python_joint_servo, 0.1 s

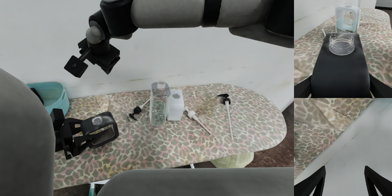R joints -89 4 -73 -91 -10 22 -64, 486 211 229, 34 21 -92, 47 81 36, 57. L joints -61 85 -114 -98 53 -59 -28, 316 231 104, 51 -83 -24, -86 -52 -1, 50. Torso joints 444. Base. Camera 64 61 509, 70 -1 -72, -1 -100 0
right.servo_j([-1.547, 0.070, -1.277, -1.580, -0.173, 0.392, -1.123])
right.gripper.move(0.057)
left.servo_j([-1.071, 1.488, -1.988, -1.705, 0.927, -1.025, -0.488])
left.gripper.move(0.050)
torso.move(0.444)
base.move(0.000, 0.000, 0.000)

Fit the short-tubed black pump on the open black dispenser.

right.servo_j([-1.546, 0.078, -1.299, -1.599, -0.175, 0.411, -1.116])
left.servo_j([-1.071, 1.511, -2.000, -1.713, 0.927, -1.034, -0.471])
left.gripper.move(0.040)
